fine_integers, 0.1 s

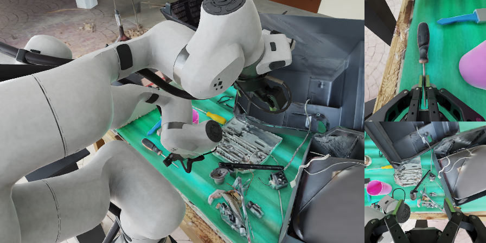R 353 -365 424, 52 -2 -85, -1 -100 2, 85. L 282 -85 18, -4 57 -82, 100 8 0, 5. Camera -179 -629 865, 52 53 -67, 72 -70 0
35324,-36503,42375,30077,-26,8419,8543,28216,-8532,1809,-17920,-19353,-5655,469

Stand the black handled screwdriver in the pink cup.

35324,-36505,42377,30077,-28,8420,8547,28289,-8327,6405,-18612,-19698,-4530,2
